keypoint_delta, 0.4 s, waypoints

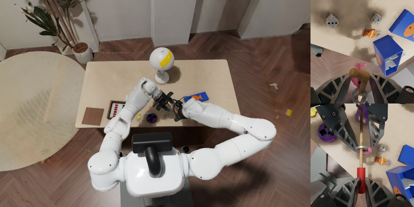R 151 1094 510, -17 93 32, 73 -10 67, 12. L 115 1119 559, 65 73 -23, 64 -35 69, 25. Camera 1251, 0 88 47, 100 0 0

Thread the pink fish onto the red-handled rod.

R500500500509499508491501492 L504501497493503489506495504
